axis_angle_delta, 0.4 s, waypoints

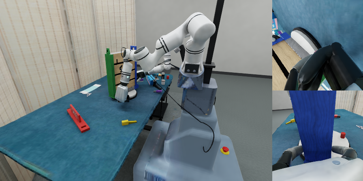R 438 -128 88, 14 96 -26, 99 -16 -5, 60, tips -4 84 135, -14 134 153, -15 87 76, -34 79 72, -51 80 66. L 410 110 42, 24 -73 -64, 21 68 -70, 16, tips 1 95 118, 21 114 147, 21 87 84, 37 78 73, 54 80 67. Camera 1 906 486, 34 -85 -40, -93 -37 -1

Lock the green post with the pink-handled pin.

right position: 0.0 0.0 0.0; gripper: 5.5; thumb: 0.0 0.0 0.0; index: 0.0 0.0 0.0
left position: 0.3 0.1 -0.2; rotation: -0.36 -0.62 -0.70 2.3; gripper: 0.0; thumb: 0.0 0.0 0.0; index: 0.0 -0.1 0.0; ring: 0.0 0.0 0.0
